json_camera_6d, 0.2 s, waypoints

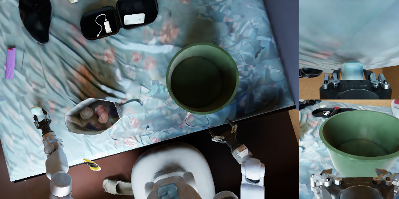R 360 123 1266, -37 -66 65, 86 -51 -2, 103. L -699 74 1484, -52 -75 42, -82 57 1, 58. Camera 1488, -5 -4 -100
{"right": {"position": [0.360, 0.123, 1.266], "rotation": [-0.342, -0.558, -0.756, 0.862, -0.506, -0.016], "gripper": 0.103}, "left": {"position": [-0.699, 0.074, 1.484], "rotation": [0.249, 0.336, 0.908, -0.819, 0.574, 0.013], "gripper": 0.058}}

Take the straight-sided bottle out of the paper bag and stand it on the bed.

{"right": {"position": [0.360, 0.123, 1.266], "rotation": [-0.342, -0.558, -0.756, 0.862, -0.506, -0.016], "gripper": 0.103}, "left": {"position": [-0.698, 0.073, 1.488], "rotation": [0.250, 0.336, 0.908, -0.818, 0.575, 0.013], "gripper": 0.050}}
